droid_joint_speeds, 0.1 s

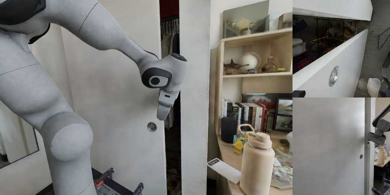R joints -14 -24 -19 -149 29 127 71, 380 -164 314, 31 40 -86, -90 -17 -40, 78. Camera -158 -408 490, 83 53 -17, 52 -85 -6

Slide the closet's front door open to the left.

[0.05, 0.14, 0.03, 0.11, 0.09, 0.04, 0.09, 0.00]
